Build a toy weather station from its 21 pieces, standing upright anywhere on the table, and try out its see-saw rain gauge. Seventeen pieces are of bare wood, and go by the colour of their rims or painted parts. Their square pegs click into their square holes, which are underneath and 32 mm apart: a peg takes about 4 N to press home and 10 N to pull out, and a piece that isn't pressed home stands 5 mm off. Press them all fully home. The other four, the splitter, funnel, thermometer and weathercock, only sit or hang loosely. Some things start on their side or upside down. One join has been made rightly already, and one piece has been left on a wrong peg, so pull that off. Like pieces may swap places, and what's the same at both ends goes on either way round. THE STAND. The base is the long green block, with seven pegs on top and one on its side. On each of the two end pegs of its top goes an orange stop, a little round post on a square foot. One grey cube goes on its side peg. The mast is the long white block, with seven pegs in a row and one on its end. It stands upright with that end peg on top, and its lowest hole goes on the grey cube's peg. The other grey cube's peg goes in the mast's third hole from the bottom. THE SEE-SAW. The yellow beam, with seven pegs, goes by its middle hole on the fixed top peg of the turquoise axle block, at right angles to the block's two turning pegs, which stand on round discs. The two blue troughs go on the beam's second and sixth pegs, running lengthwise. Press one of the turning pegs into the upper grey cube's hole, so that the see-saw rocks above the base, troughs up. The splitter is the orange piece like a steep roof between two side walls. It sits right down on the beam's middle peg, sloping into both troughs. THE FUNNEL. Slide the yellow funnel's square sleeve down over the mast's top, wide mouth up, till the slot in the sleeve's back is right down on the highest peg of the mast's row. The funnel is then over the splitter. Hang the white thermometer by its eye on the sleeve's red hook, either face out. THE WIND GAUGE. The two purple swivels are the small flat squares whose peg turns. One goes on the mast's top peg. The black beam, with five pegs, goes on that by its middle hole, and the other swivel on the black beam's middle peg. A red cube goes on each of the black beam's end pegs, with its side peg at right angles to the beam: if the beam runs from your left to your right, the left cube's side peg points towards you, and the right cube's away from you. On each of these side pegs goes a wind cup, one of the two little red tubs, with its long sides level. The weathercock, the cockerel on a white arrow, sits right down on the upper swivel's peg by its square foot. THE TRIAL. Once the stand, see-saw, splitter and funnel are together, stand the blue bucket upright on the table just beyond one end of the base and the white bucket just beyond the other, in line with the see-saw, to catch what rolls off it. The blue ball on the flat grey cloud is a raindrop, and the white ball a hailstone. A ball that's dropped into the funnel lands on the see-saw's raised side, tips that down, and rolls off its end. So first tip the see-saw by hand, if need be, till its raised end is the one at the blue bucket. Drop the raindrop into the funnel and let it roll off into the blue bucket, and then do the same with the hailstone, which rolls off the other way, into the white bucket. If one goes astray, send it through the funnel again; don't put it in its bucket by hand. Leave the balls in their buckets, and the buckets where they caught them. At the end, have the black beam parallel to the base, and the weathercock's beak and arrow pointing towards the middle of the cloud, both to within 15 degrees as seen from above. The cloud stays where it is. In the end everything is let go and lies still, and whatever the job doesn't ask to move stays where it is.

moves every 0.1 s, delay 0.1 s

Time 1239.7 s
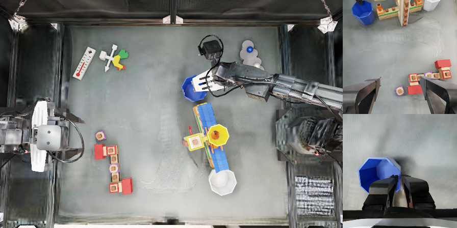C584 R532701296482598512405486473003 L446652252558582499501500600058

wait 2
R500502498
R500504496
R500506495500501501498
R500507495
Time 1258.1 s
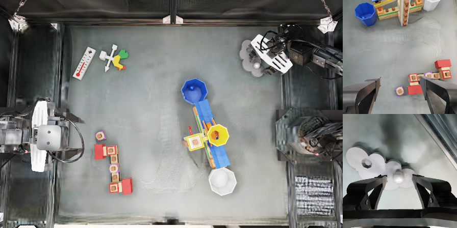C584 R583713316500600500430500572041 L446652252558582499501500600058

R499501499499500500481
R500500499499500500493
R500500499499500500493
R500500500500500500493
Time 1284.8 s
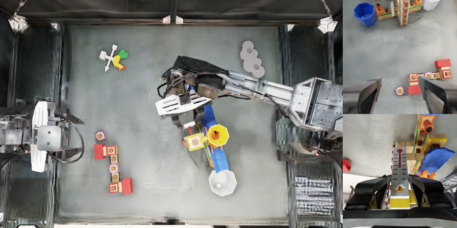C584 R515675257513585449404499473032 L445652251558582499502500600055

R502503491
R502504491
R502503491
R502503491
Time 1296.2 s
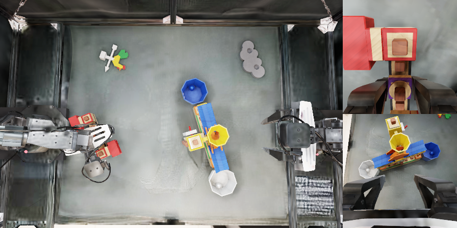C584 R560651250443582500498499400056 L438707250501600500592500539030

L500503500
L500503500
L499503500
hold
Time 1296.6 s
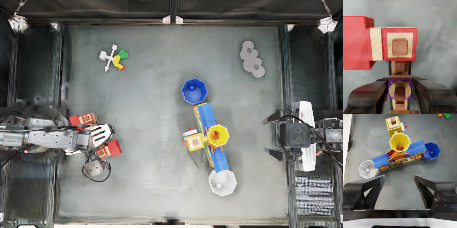C584 R560651250443582500498499400056 L438708251501600500592499538030

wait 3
L499500499
L497501498
L498502499
L500503498
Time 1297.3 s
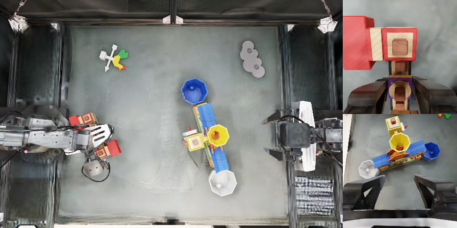C584 R560651250443582500498499400056 L437708251501600500592499538030

L501504499
L500505499
L500504499
L499505499
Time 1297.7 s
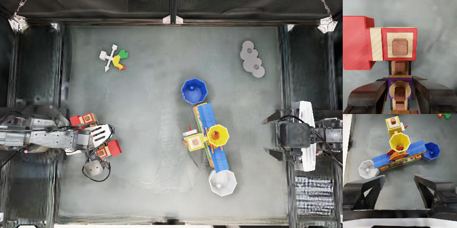C584 R560651250443582500498499400056 L437710251502600500592499538030

L500503499
hold
hold
hold
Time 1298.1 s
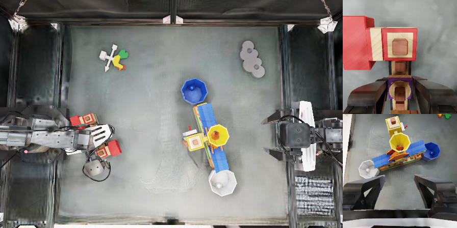C584 R560651250443582500498499400056 L437711251501600500592499538030

hold
L498503499
L496505498500500502490
L496507498
L494507498499499502490
L495505498
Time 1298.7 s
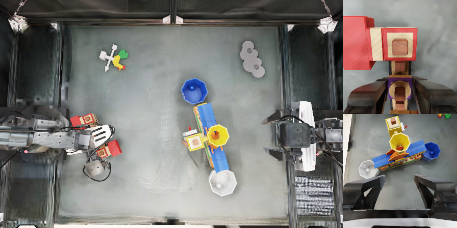C584 R560651250443582500498499400056 L437712251501600500592499538030

L496504498
L496503498
L496503498
L499501499500500500490
L503499500500500499490
L502499500
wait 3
L506490500500501498490
L510481499500501496490
L515474499500501496490
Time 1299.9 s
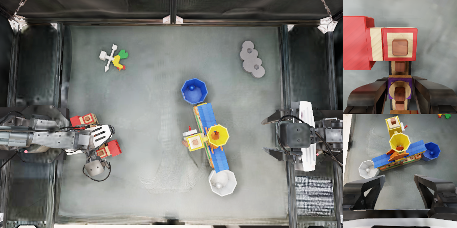C584 R560651250443582500498499400056 L437711251501600500592499538030

L517472499500503497490
L525481499500506499490
L532489498500508500490
L544494497500511501490
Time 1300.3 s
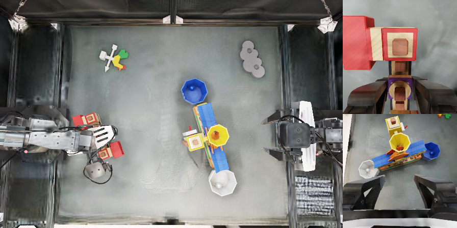C584 R560651250443582500498499400056 L442705250502600500594498534030

L553494497500512500490
L561492498500513499490
L565491498500514498490
L562490498500513498490
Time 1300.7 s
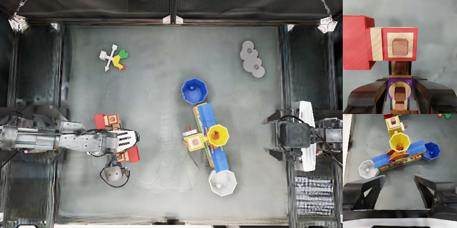C584 R560651250443582500498499400056 L459705248500600500598500518030

L557489499500511498490
L549490500500509498490
L543492500500508498490
L532499501499505498490
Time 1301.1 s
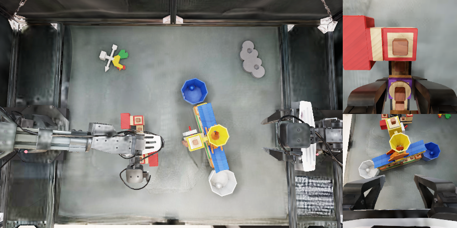C584 R560651250443582500498499400056 L477704247499600500600500503030

L523505501499503497490
L514508502500501497490
L511506503500501497490
L508500503
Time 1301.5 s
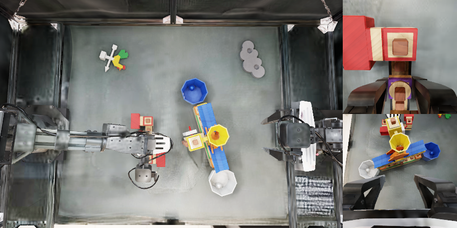C584 R560651250443582500498499400056 L482709247499600500600501499030

L506495502
L506493502
L505493502
L505492502
L505493502
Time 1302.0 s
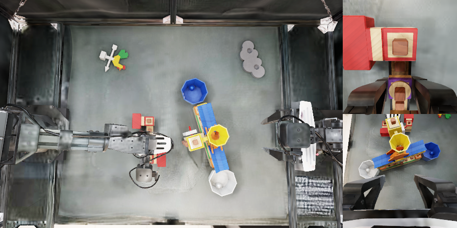C584 R560651250443582500498499400056 L483710247500600500600500499030

L505493502
L504494500
L502495500
L502496500
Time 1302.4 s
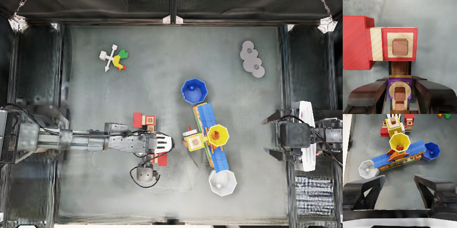C584 R560651250443582500498499400056 L484709247501600500600499499030

hold
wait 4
L499502501
L500505501
L497510501500499502490
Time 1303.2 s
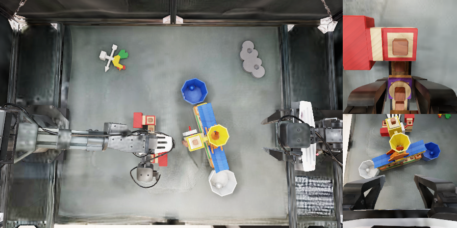C584 R560651250443582500498499400056 L484708247502600500600498499030

L492514501500500504490
L492516501500500504490
L492517501500500503490
L496512500
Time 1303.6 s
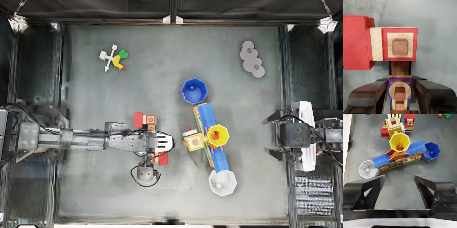C584 R560651250443582500498499400056 L484709248502600500600498499030

L499508500500500501490
L499506500
L499506500
L499506500
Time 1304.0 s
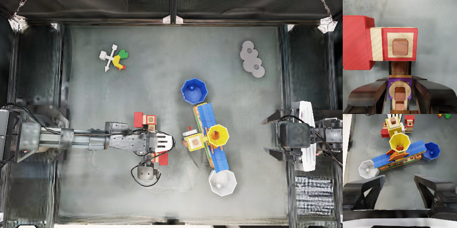C584 R560651250443582500498499400056 L485710248502600499600498499030

L499506499
L498507500
L499505500
L499503499
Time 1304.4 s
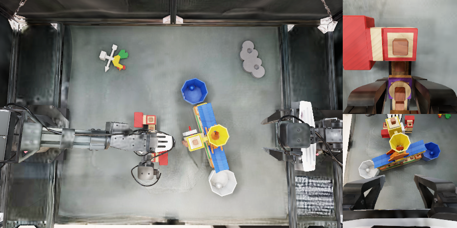C584 R560651250443582500498499400056 L485711248501600499600499499030

L499502500
hold
hold
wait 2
L500500500500500500525
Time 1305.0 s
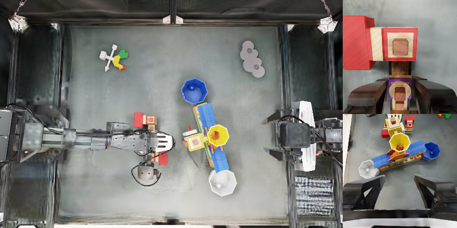C584 R560651250443582500498499400056 L484712248501600500600499499030

L500500500500500500525
L499500499500500500518
hold
hold
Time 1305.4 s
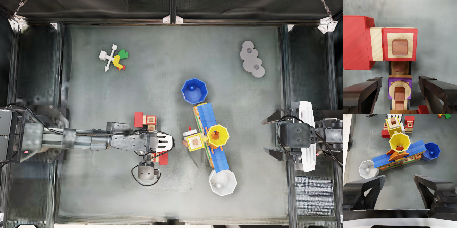C584 R560651250443582500498499400056 L484712248501600499600499499054

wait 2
L500491500
L501481500500500499500
R495493500499501501500 L500470500500499498500
R489487500499502502500 L501462500500498497500
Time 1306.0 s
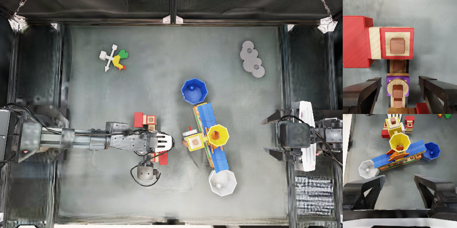C584 R560651250443582500498499400056 L484709248500600500600500499055

R481477500497504502500 L494465500499492496500
R476471500495507503500 L488468500499486495500
R468466500492510503500 L482469501498479492500
R461462500491513503500 L477470501497475491500
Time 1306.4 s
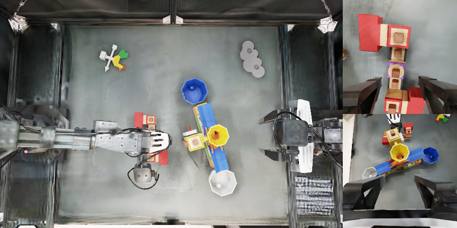C584 R553644250441581500493495400056 L482698248505600499599495511055

R450459501488516502500 L474467501496472489500
R442459501487518501500 L472465501495471488500
R434466501485521500500 L471465501494470488500
R430472502484522500500 L471466501493471488500
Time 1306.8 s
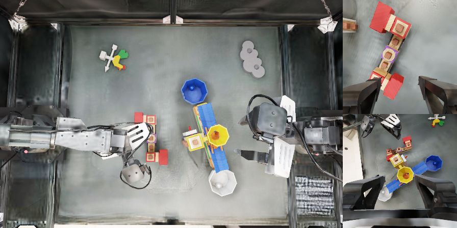C584 R535632250441581500473480406056 L473686250519598499587484547055

R429485502484523498500 L471466501491471488500
R429495502483524497500 L471467500490472488500
R433512502484525494500 L470467500489472488500
R437524502485526492500 L470468501488472489500
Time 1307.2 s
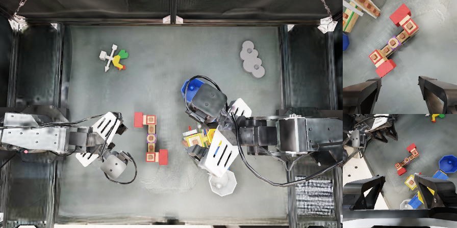C584 R510631250446584499445464424056 L463672250536593499559479578055

R447536501486525490500 L472470501488474490500
R455543501488524489500 L473472501488476491500
R465551501490523488500 L476476500488479492500
R472554502491522487500 L479479501489481493500
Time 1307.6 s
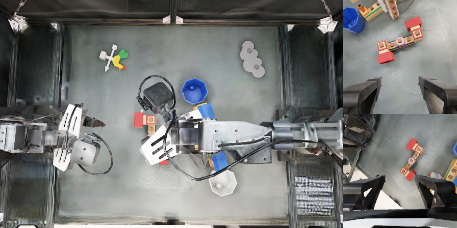C584 R491649249460592500419465453056 L453660251549587499526486596055

R480556502493521487500 L483485500491485495500
R484558502495520486500 L486488500492488496500
R490555502496519487500 L491492499494491498500
R494552502497517488500 L493495500496493499500
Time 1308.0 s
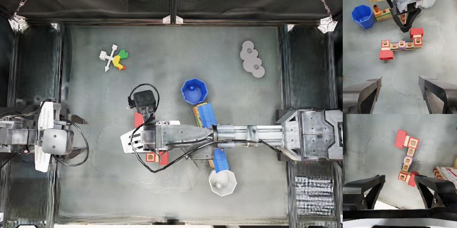C584 R484674249480598499404480479056 L447652252557582499506497600055

R497543502499515490500 L497499500498497500500
R499537502499513491500 L501502499
R501527503500510493500 L502504500
R502520502500508495500 L503504500
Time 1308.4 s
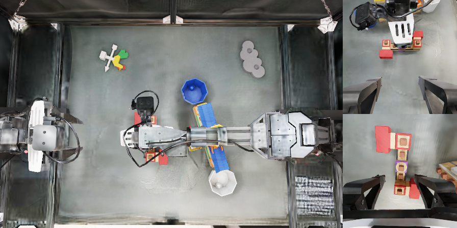C584 R484695249496600500400496496056 L445650252559581499502500600055

R500510502500505499500 L503505500
R497504503 L503505500
R498498502 L503504500
R499493502 L502502500
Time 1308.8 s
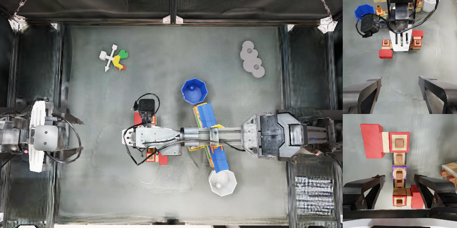C584 R484703249500600500400500501056 L445651252559581499502500600055

R500490502
R500490502
R500489502
R500489502
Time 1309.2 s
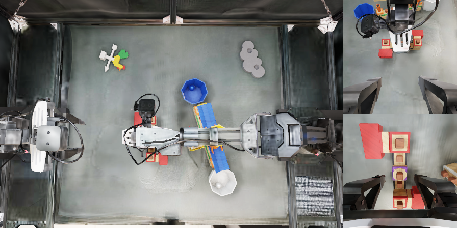C584 R484704249500600500400500501056 L445652251558582499502500600055

R500489502
R499488502
R499490502
R499494501
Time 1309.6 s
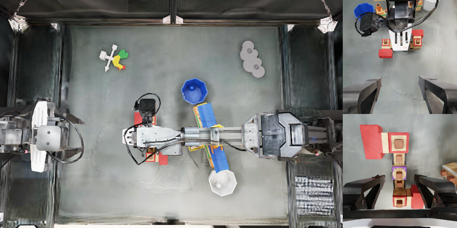C584 R484703249500600500400500502056 L445652251558582499502500600055

R499496501
R500498500
hold
hold
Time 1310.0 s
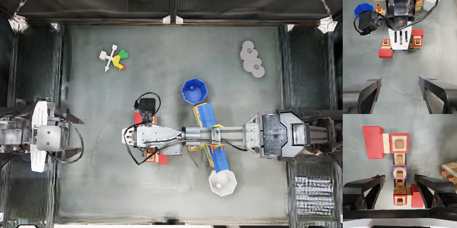C584 R484702249499600500400499502056 L445652251558582499502500600055

hold
hold
R500509500
R500516499
R500525499
